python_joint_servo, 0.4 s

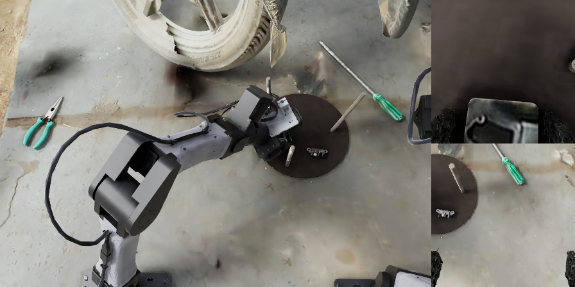R joints -13 78 98 -84 -5 -13, 278 -322 296, 45 0 -89, 2 -100 1, 94. L joints -38 120 74 -6 18 22, 365 -78 19, 26 -61 -75, -92 -39 0, 68. Camera -2 6 854, 38 9 -92, 3 -100 -8
right.servo_j([-0.221, 1.355, 1.713, -1.463, -0.092, -0.220])
right.gripper.move(0.094)
left.servo_j([-0.668, 2.099, 1.287, -0.098, 0.311, 0.384])
left.gripper.move(0.068)

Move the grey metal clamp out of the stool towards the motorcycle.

left.servo_j([-0.663, 2.097, 1.281, -0.101, 0.320, 0.389])
left.gripper.move(0.002)
